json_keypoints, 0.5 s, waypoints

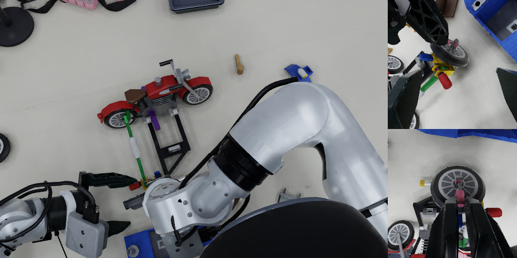R 199 68 67, 30 2 -95, -11 99 -1, 7. L 200 130 69, -2 -83 -55, -70 40 -59, 74. Camera 76 54 684, 33 -10 -94, -28 -96 0
{"right": {"points": [162.8, 65.4, 181.3, 200.1, 55.0, 66.9, 197.0, 81.8, 66.6]}, "left": {"points": [201.7, 229.8, 135.5, 167.0, 148.6, 41.7, 232.5, 110.8, 97.0]}}

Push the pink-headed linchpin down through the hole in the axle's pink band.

{"right": {"points": [162.3, 65.5, 177.8, 198.8, 57.8, 63.3, 196.7, 77.7, 63.0]}, "left": {"points": [202.3, 230.4, 135.1, 166.9, 149.0, 41.7, 232.9, 111.1, 96.9]}}
